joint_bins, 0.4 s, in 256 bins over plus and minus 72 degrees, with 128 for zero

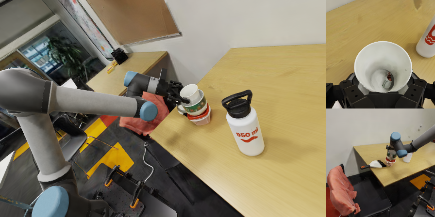R joints -198 -58 111 -178 -120 35, 635 -194 186, 32 -63 -71, -89 -46 1, 80. Camera 184 -628 628, 46 69 -56, 48 -73 -50

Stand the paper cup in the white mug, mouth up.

128 128 128 127 129 127 254
